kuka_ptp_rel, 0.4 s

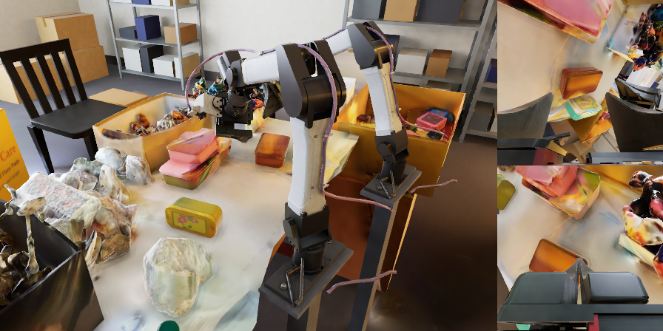R joints -9 114 87 -37 -57 -41, 443 -168 124, 36 80 -49, 79 -54 -30, 0. L joints -22 93 74 -34 5 -71, 372 27 162, 52 -30 -80, 56 -59 59, 87. Camera -267 728 589, 57 -65 -51, -75 -66 0

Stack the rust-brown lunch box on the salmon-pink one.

R: PTP_REL {A1 -6.15, A2 2.37, A3 -1.50, A4 -8.93, A5 -4.23, A6 -11.87}
L: PTP_REL {A1 -6.50, A2 -3.05, A3 -8.12, A4 6.20, A5 -1.48, A6 -7.86}
